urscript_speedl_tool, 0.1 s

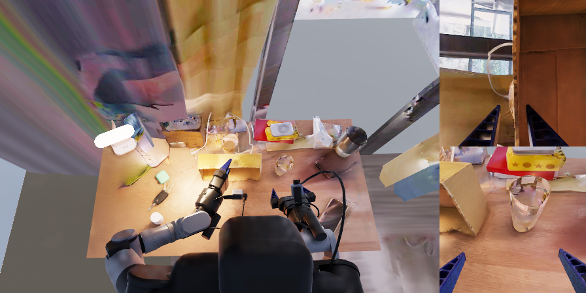R 250 1114 285, -14 57 81, 99 1 16, 103. L 28 1103 388, 49 18 85, 3 97 -22, 30. Camera 1239, -1 92 39, 100 2 0

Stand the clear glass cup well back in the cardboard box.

speedl(in_tool([0.000, 0.000, 0.000, 0.00, 0.00, 0.00]), a=5) # right
rq_move(0) # right
speedl(in_tool([0.030, 0.026, -0.105, 0.00, 0.00, 0.00]), a=5) # left
rq_move(180) # left
